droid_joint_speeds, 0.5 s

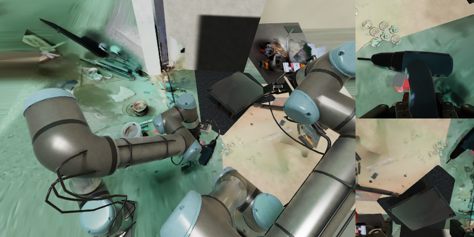R joints 44 -127 110 -94 -70 -41, 369 -367 433, 48 -1 -88, 1 100 -1, 87. L joints 33 -78 118 -134 -103 -121, 336 -81 90, -16 -18 -97, -89 45 6, 42. Camera -103 12 963, 57 0 -82, -2 -100 -1

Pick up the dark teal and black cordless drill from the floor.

[0.00, 0.00, 0.00, 0.00, 0.00, 0.00, 0.01, 0.15, -0.02, -0.03, 0.08, -0.28, -0.48, 0.99]
